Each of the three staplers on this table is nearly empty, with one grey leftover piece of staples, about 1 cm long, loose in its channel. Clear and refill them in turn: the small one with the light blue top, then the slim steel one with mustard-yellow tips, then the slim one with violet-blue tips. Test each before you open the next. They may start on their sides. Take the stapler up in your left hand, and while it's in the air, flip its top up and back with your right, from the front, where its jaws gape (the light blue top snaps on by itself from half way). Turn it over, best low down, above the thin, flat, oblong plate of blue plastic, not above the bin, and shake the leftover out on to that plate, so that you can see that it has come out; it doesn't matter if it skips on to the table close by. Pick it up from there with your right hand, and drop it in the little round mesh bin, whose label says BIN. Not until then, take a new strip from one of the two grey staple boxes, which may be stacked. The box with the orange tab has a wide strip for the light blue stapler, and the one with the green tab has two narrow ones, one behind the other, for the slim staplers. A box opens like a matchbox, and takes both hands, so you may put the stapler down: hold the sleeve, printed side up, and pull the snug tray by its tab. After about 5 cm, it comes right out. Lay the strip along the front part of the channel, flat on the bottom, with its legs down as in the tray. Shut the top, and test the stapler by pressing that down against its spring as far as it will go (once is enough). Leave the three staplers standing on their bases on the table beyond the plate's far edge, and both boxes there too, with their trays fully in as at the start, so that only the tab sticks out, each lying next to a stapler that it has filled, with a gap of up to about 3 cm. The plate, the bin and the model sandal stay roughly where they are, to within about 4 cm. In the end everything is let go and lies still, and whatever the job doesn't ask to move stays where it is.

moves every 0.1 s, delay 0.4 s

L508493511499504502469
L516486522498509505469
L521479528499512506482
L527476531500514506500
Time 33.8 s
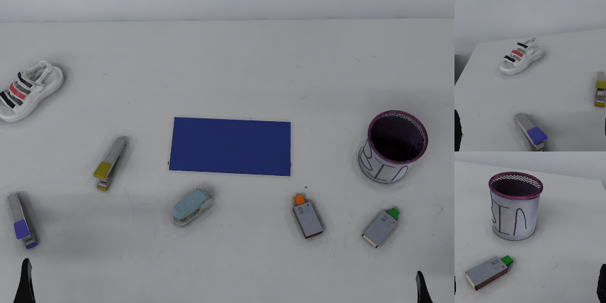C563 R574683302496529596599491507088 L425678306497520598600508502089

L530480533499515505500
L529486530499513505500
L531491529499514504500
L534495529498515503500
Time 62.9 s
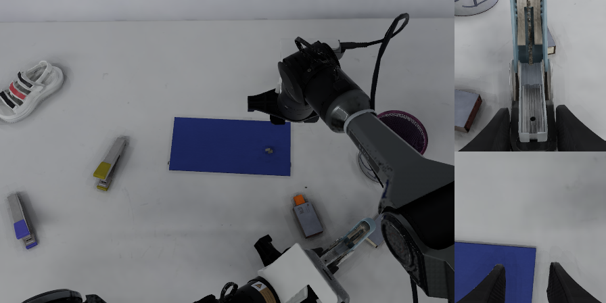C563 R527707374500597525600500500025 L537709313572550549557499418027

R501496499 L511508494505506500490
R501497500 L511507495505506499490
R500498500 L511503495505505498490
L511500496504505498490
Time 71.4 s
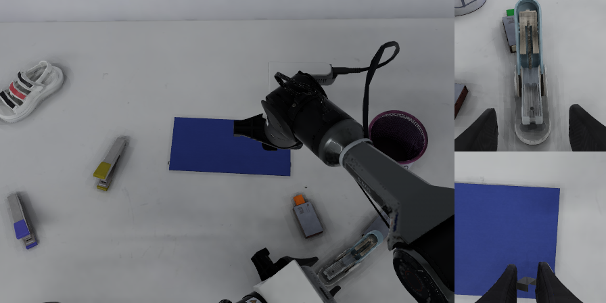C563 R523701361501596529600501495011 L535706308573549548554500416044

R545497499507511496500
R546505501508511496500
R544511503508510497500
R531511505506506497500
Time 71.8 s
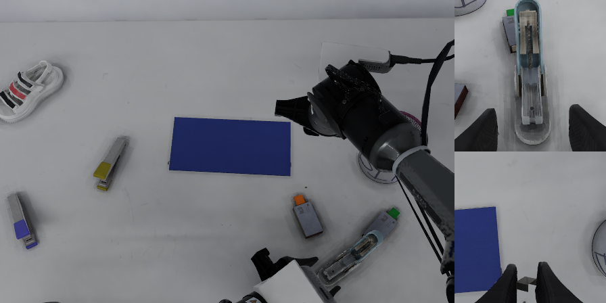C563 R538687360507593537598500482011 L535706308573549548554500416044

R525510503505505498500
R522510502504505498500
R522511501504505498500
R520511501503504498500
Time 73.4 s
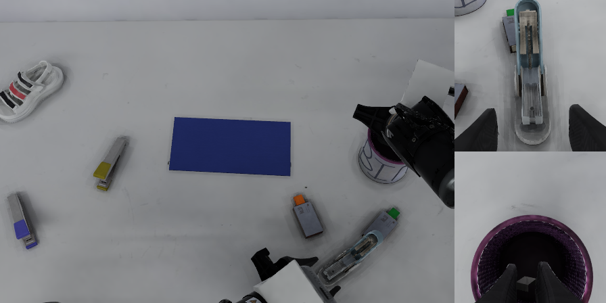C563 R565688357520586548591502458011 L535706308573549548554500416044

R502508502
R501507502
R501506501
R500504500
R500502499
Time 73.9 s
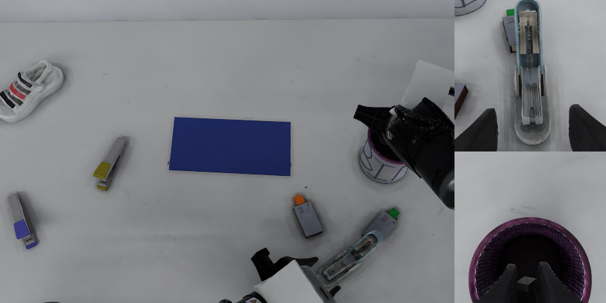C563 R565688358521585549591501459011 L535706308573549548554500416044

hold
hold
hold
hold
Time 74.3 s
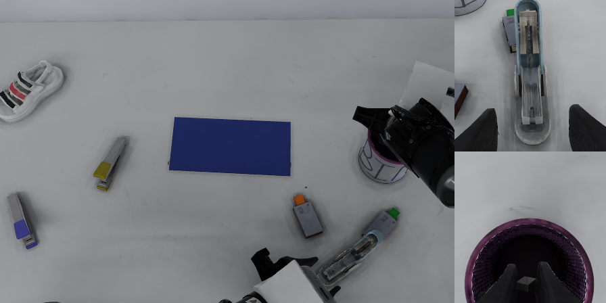C563 R566690358521585548591500459011 L535706308573549548554500416044

R500500500500500500515
R500500500500500500515
R500500500500500500510
hold
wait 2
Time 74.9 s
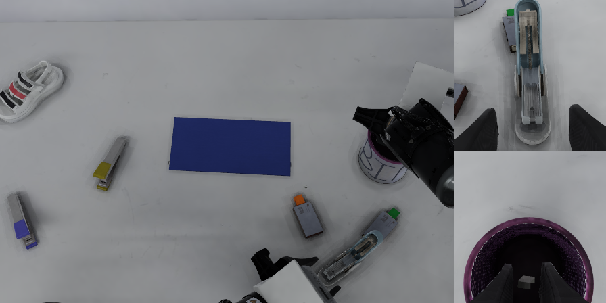C563 R566690358521585548591500459020 L535706308573549548554500416044

hold
hold
hold
hold
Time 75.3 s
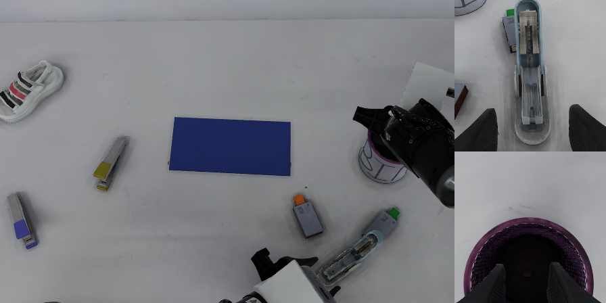C563 R566690358521585548591500459025 L535706308573549548555500416044

hold
R496494498498497500507
R492488496496494500507
R485489493491488500500
R479490491489484500500
R473493488488481501500
R469496486487480501500
R463498484487480502500
R459499482487479503500
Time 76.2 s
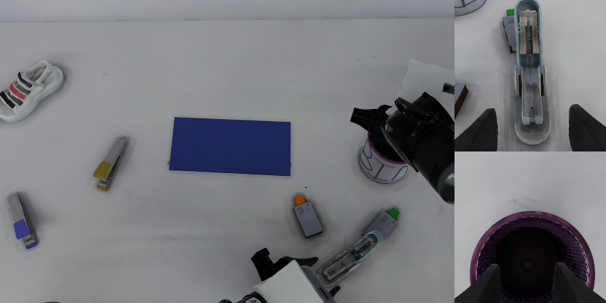C563 R564688357518588544594497466031 L535706308573549548555500416044

R457499480487479504500
R457499479488479505500
R456502477487479505500
R456506476486479505500
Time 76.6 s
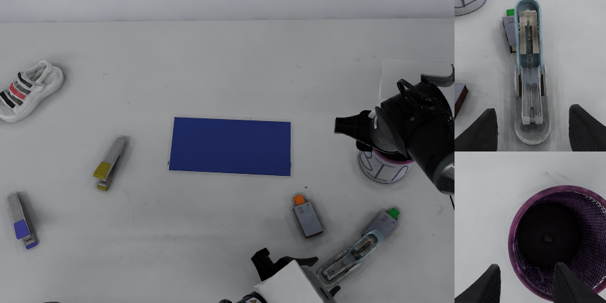C563 R555687353510593535599494487031 L535706308573549548555500416044

R461518479486483503500
R467528482486486501500
R473532485487489501500
R478530487489492501500
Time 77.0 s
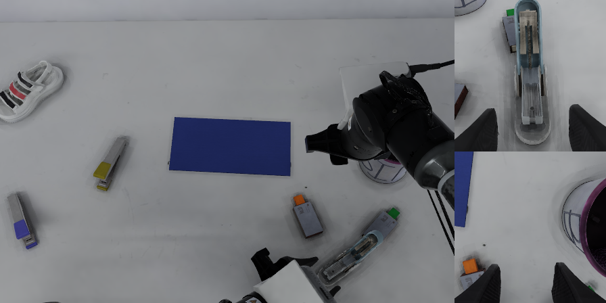C563 R543688347501597523599497510031 L535706308573549548555500416044

R482524489491494501500
R484518492493496501500
R486514493494496502500
R487511493495497502500
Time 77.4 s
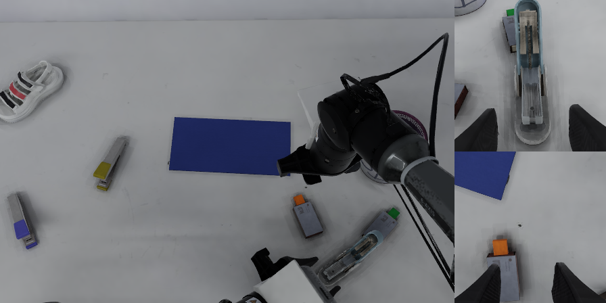C563 R535697343499599510597498526031 L535706308573549548555500416044

R488508493495498502500
R488506494496498502500
R488505494496498503500
R489504493496499503500
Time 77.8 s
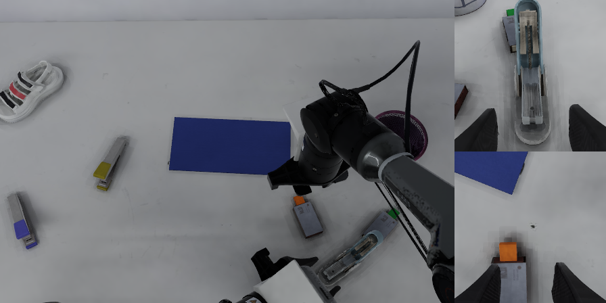C563 R533705342501600503595498530031 L535706308573549548555500416044

R490501495497499503500
R491499498499499502500
R491497498
R492496497
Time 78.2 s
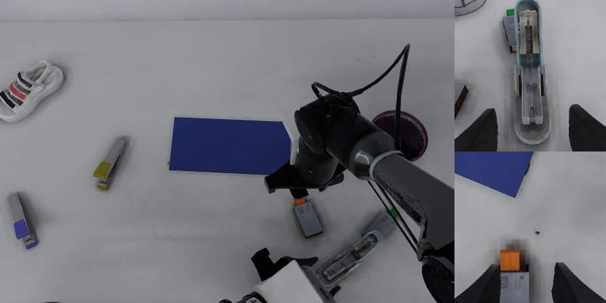C563 R532708342502600501595498532031 L535706308573549548555500416044

R493496496
R494496496
R494496496
R494496495
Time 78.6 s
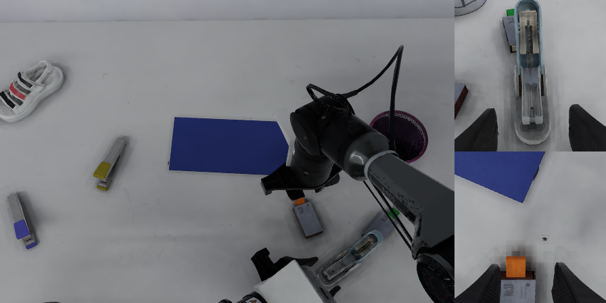C563 R531710342502600501594498533031 L535706308573549548555500416044

R495496495
R496497496
R497497497
R499498497
R500498498
R500498499
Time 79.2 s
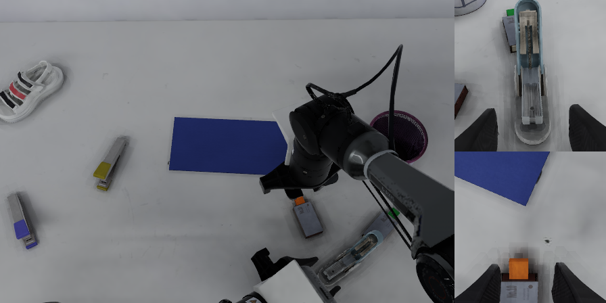C563 R530709342501600501595499533031 L535706308573549548555500416044

hold
hold
hold
hold
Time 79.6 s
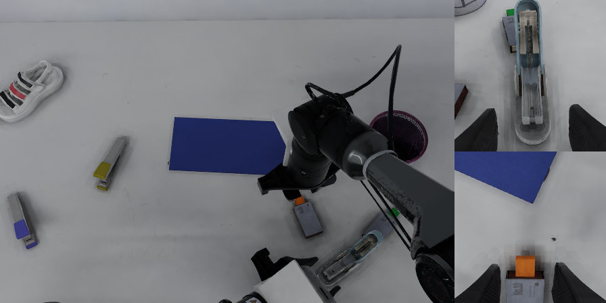C563 R529709341500600500594500533031 L535706308573549548555500416044

hold
hold
R500508500
R500516500
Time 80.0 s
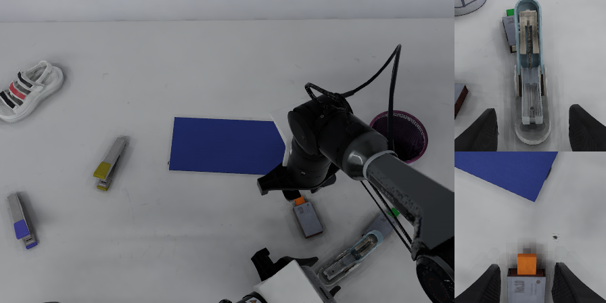C563 R529709341500600500594500533031 L535706308573549548555500416044

R500520499
R500524499499501500500
R500520499
R500514499
R501509499
R501508499
R501507499499500500495
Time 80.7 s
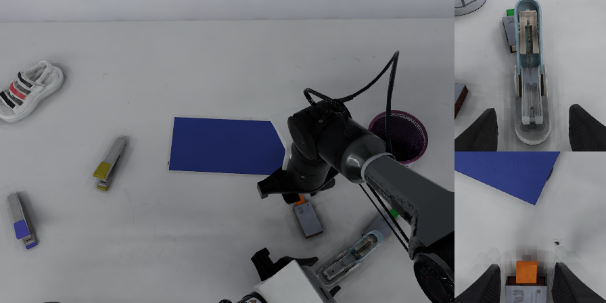C563 R529712341500600500594500533031 L535706308573549548555500416044

R501504500499500500495
R500502500500500500492
R501500500500500500492
R501500500500500500492
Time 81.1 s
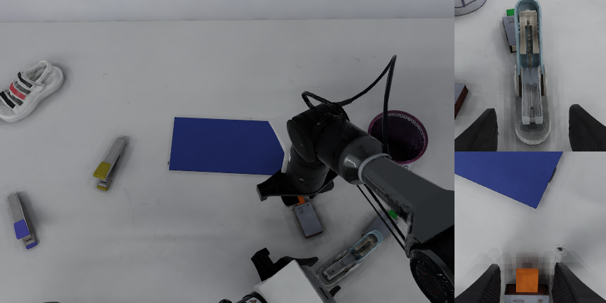C563 R529714341500600500595500533031 L535706308573549548555500416044

R501500500500500500492
R501500500500500500492
R501499500500500500493
R500499501500500500495
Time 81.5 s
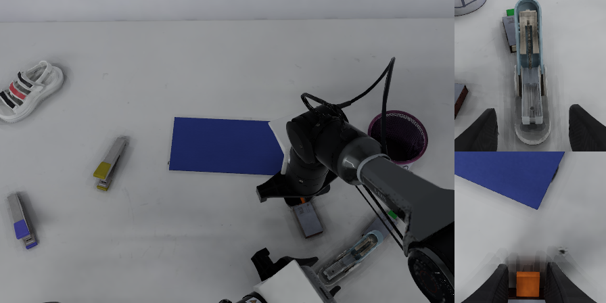C563 R529715341500600499595500533020 L535706308573549548555500416044

R500499501500500500495
R501499500500500500495
R500499501500500500506
R500491500500503500500 L488499508500501500516
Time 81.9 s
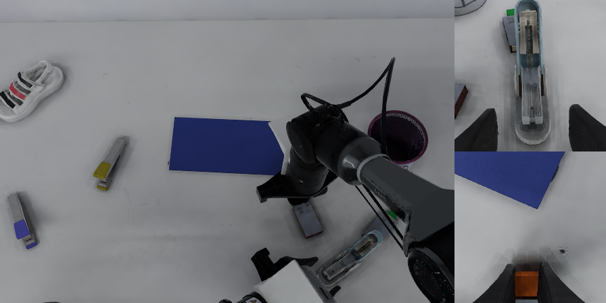C563 R529715341500600499595500533012 L535706308573549548555500416044

R500481499500505500500 L475499516501503500516
R500479499500506500500 L474498516501504499508
R499482498501511500500 L473497518502505498500
R499489497501515500500 L471495519502505497500
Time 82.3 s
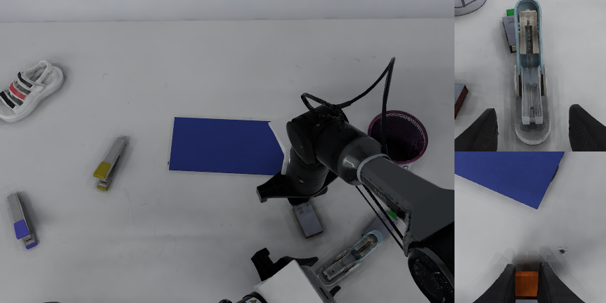C563 R529715341500600499594500533012 L535706308573549548555500416047

R499494497501515500500 L473496517502504498500
R499496495500516500500 L472496518502505498500
R499497494500517500500 L471495519502506498500
R499498494500515500500 L474495516502505498500
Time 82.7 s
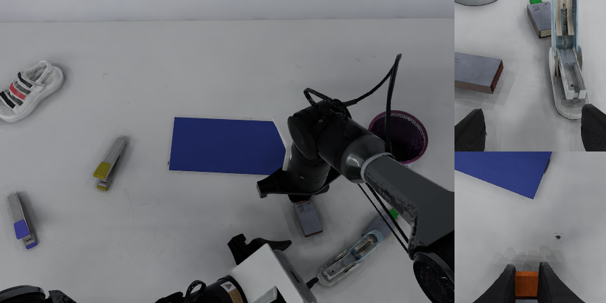C563 R529712340500600499597500526012 L525707314574549545552500415059

R499498494501517500500 L485497508501503498500
R498498493501520500500 L494499503
R497498493501523500500
R497498494501524500500 L501499500
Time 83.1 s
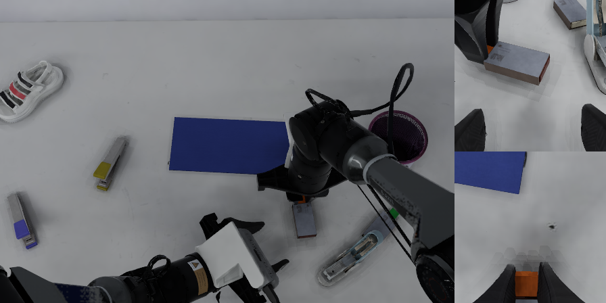C563 R529711339500600499600500507012 L515706320577548542548501412059

R498499494501524500500
R499499494501523500500
R499499494501523500500
R498499493501523500500
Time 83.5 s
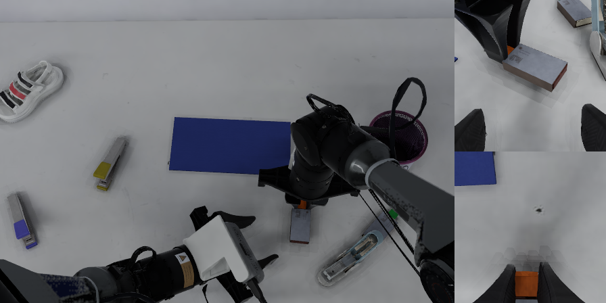C563 R530711337500600498599500483012 L513705321579546541546501411059

R498499493501524500500
R499499493501524499500
R499500494501524499500
R499500493501524499500
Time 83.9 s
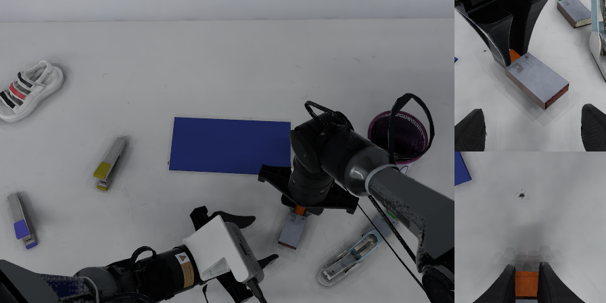C563 R529712335499600498591500458012 L513705321579546541546501411059

R500500494501523499500
R500500494501523499500
R500501494501523499500
R499502493501524499500
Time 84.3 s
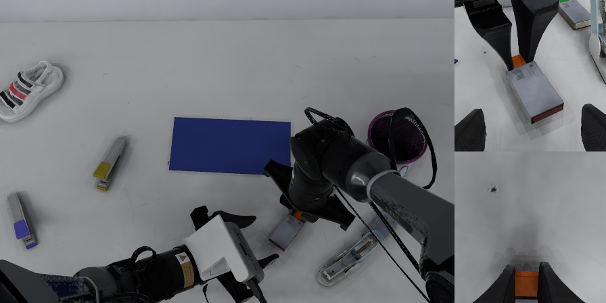C563 R529712333499600498576500435012 L513705321579546541546500411059

R499505495501516499500
R500507498501509499500
R500508499501503499500
R500509499
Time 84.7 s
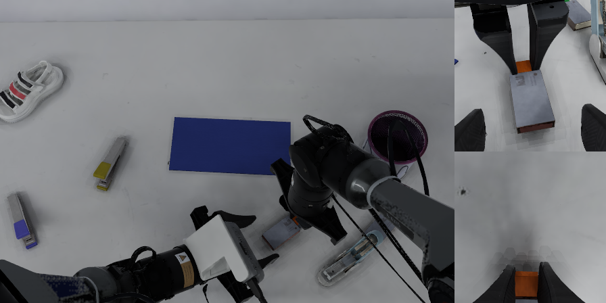C563 R529712331499600499556500417012 L513704322579546541546500411059

R501508499
R501507498
R501506498
R501505498
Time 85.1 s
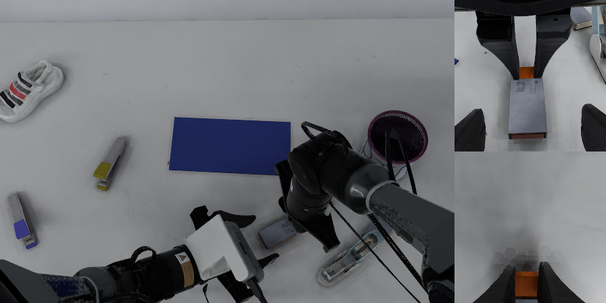C563 R528713330498600500546501411012 L513705322579546541546500411059

R501505498
R501505498
R501504498
R501502499
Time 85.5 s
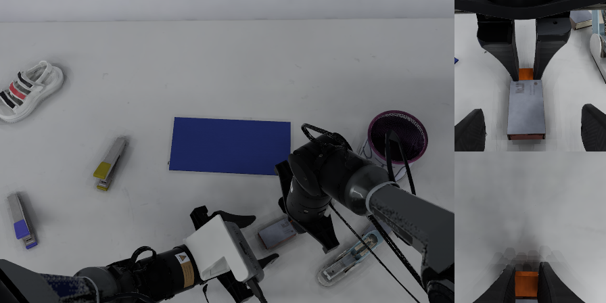C563 R528714330498600500545501411012 L513705322579546541546500411059

hold
hold
hold
hold
hold
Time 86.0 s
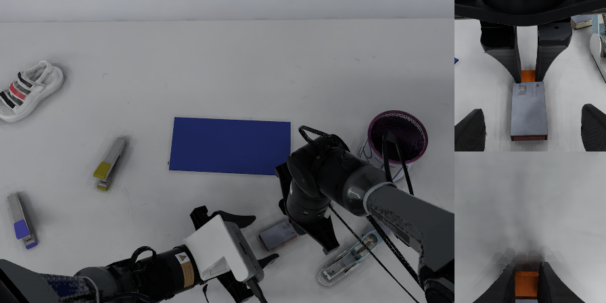C563 R528715330499600500545500411012 L513705322579546541546500411059

L503504503500501500489
L507509505500501500489
L510511507500501500493
L512509508
L513508509
L513507509
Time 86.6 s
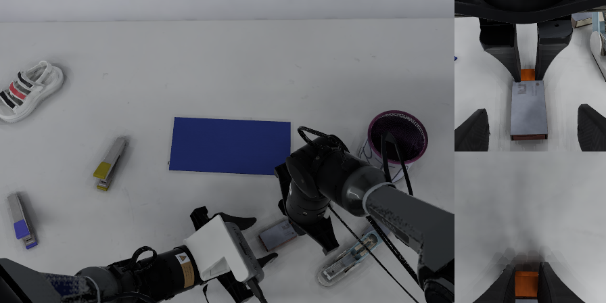C563 R528715330499600500546500411012 L513706321579547541546500411052

L513507509503500499500
L514505508503500499500
L511501506503501499500
L508497504503501499500
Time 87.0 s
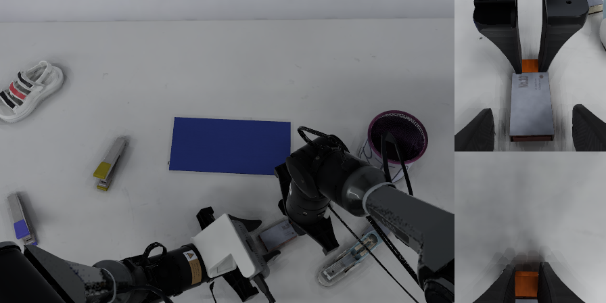C563 R528715330499600500546500411012 L516711324578548540546498411048

L505497501
L504497501
L503497500502501501477
L503497500502501501477
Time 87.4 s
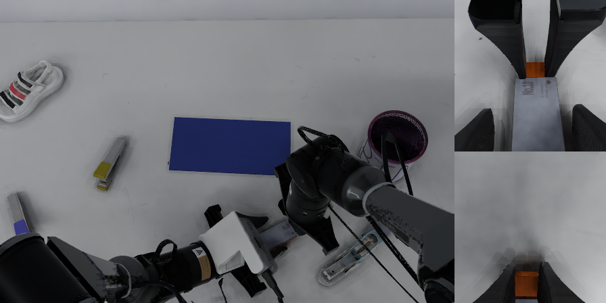C563 R528715330499600500546500411012 L518714326578547541547499412048

L503498500501501500488
L501498502501500500494
L501498502501500500494
L501498501500500500494
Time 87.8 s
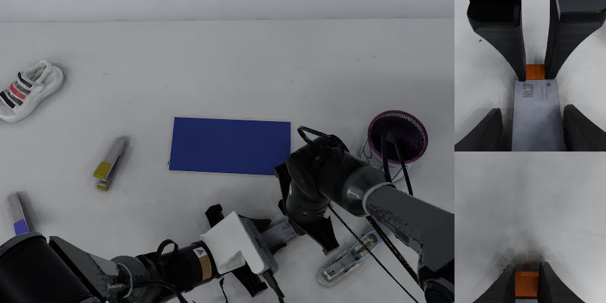C563 R528715330499600500546500411012 L519714326579546541547499412034

R507500503 L501498501500500500504
R513500507 L501500501
R519501509
R523501512
R522501511
R520500510
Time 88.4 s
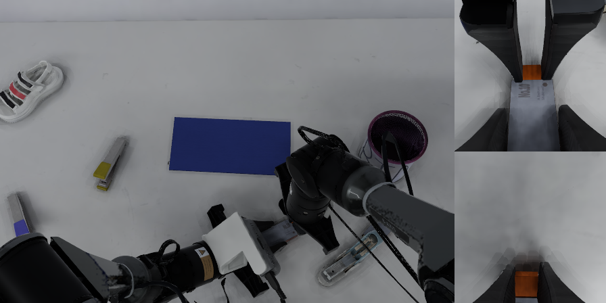C563 R529715330500600500546500411012 L519714326578546541546500411031

R513501506
R508501503
R504501502
R503501501
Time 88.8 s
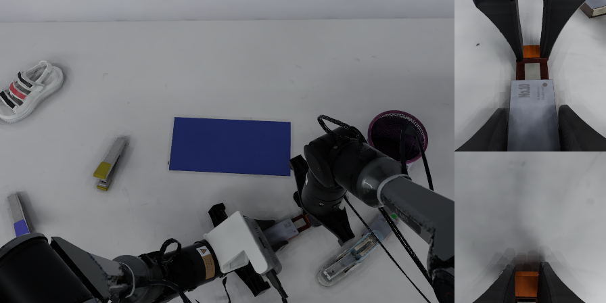C563 R535715333500600500546500411012 L520714326578546541546500411031

R503500501
R503500501
R503501501500501500514
R502501501500501500508
R500500500
hold
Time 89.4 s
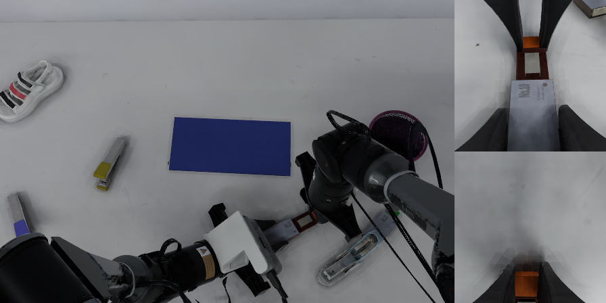C563 R537715334500600500546500411012 L520714326578546541546500411031

hold
hold
hold
hold
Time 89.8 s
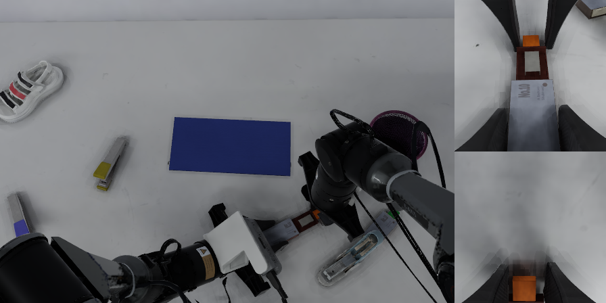C563 R538715334500600500546500411021 L520714326579546541546500411031

hold
R499494500
R499487500
R496483498500500501500
R492480497499499503500
R487482496499499505500
R484486495498499506500
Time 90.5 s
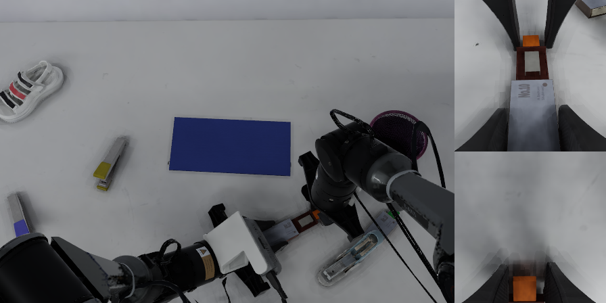C563 R538715334500600500545500411021 L520714326579546541546500411031

R484489495498499506500
R486491496498499505500
R489491497499499504500
R491495498500499504500
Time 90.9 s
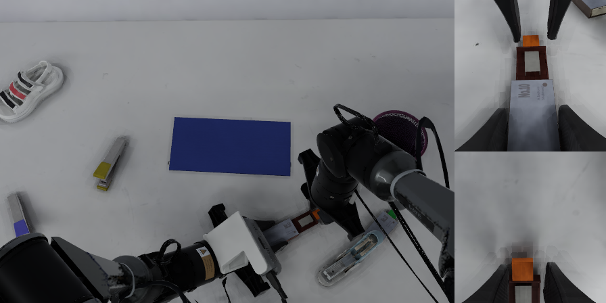C563 R536712333498600498545499411021 L520714326579546541546500411031

R491498498500499503500
R492500499500499503500
R493501499500499503500
R495501499
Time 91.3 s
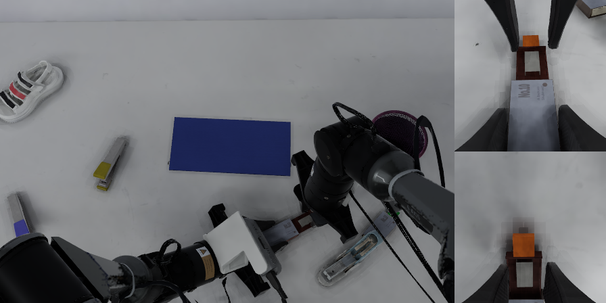C563 R533711331494600496545499410021 L520714326579546541546500411031

R496501499
R497500499
R497500499
R497500499
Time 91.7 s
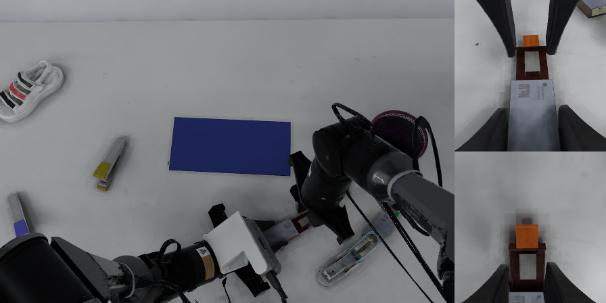C563 R532711331492600496545500410021 L520714326579546541546500411031

R497500499
R497500499
R498500500
hold
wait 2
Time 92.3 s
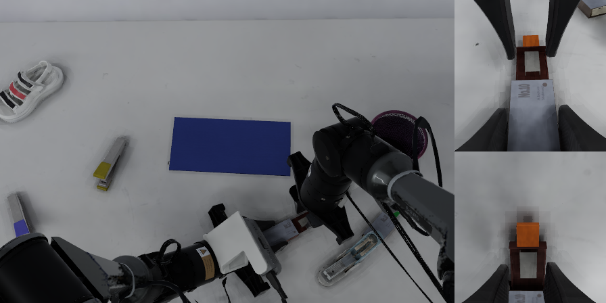C563 R531711331491599496545500411021 L520714326579546541546500411031

R500503500
R500506500500499501500
R501508500
R501508499
R501508499
R501507500
R501505500
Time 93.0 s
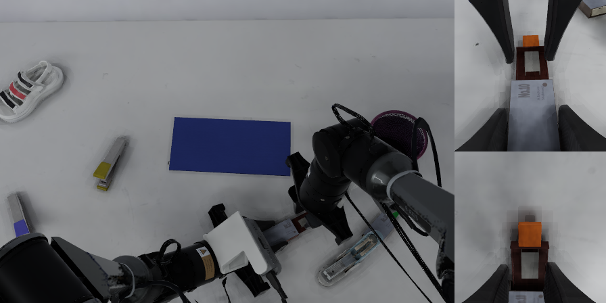C563 R531712331490599496546501411021 L520714326579546541546500411031

R501503500
R501501499
hold
R501501499500500500495
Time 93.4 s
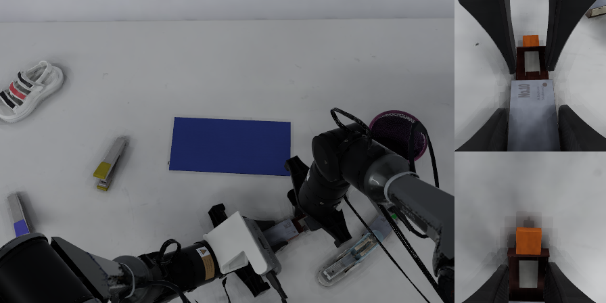C563 R531714331490599495547501412021 L520714326579546541546500411031

R501501500500500500495
R501500500500500501492
R501500501500500501493
R501499501500500500494
R501499501500500500495
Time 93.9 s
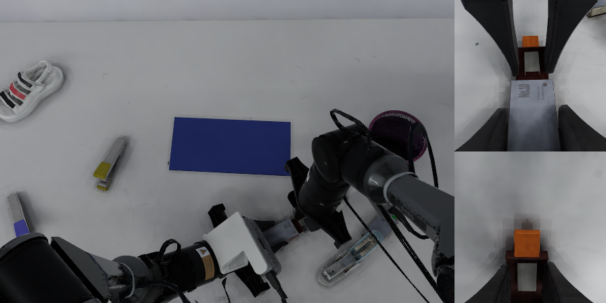C563 R531715331490599495547501412018 L520714326579546541546500411031

R501499501500501500495
R501499501500501500495
R500499501500501500495
R500499501500500500506
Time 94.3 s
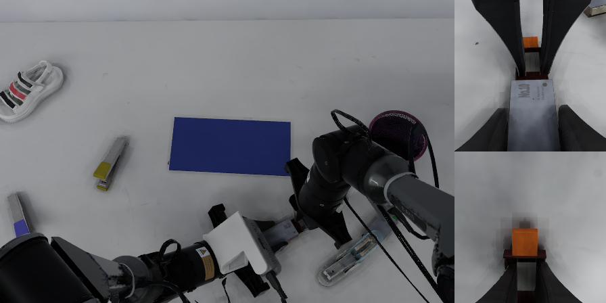C563 R531715331489599495547501412010 L520714326579546541546500411031

hold
hold
hold
R500495500
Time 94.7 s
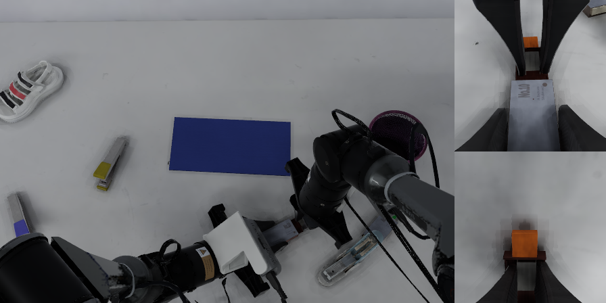C563 R531715331489599495547501412010 L520714326579546541546500411030

R500490500
R500486500
R500483500
R500481500
R500481499
R504483485501499500500
